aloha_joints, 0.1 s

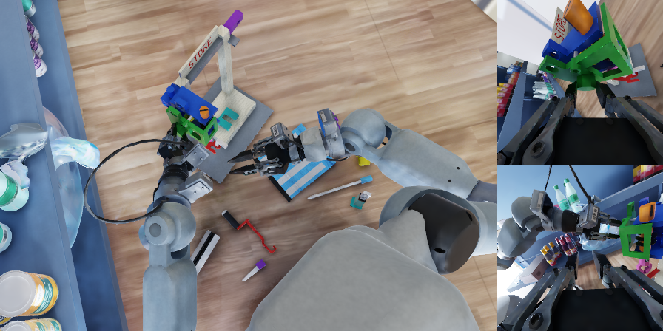R joints -98 52 42 115 43 -11 -49, 343 -143 400, 54 82 -17, 76 -56 -33, 28. L joints 48 -75 11 -106 45 27 41, 507 -125 359, 64 -58 -51, -69 -13 -71, 32. Camera 116 44 1433, 19 -20 -96, -72 -69 0
[0.838, -1.316, 0.197, -1.856, 0.787, 0.476, 0.712, 0.31, -1.714, 0.913, 0.729, 2.004, 0.742, -0.190, -0.862, 0.28]

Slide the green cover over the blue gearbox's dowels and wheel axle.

[0.835, -1.324, 0.202, -1.849, 0.793, 0.478, 0.712, 0.00, -1.714, 0.913, 0.729, 2.004, 0.742, -0.190, -0.862, 0.29]
